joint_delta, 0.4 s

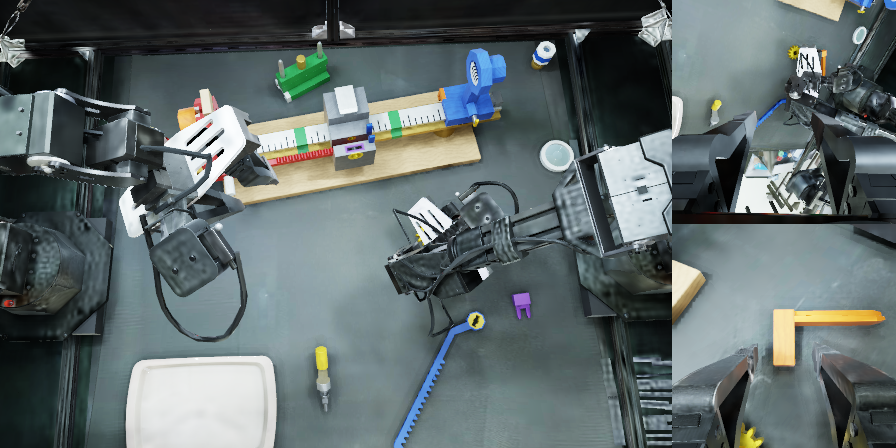R joints 5 29 22 -24 87 165, 63 -219 23, 47 -64 -61, -82 -58 -2, 42. L joints -1 -16 1 4 73 65, 16 94 351, 5 -51 -86, 38 -78 49, 43. Camera -171 13 885, 27 -1 -96, -3 -100 0

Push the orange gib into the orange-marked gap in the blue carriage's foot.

R489510511495487506499 L500500500500500500501
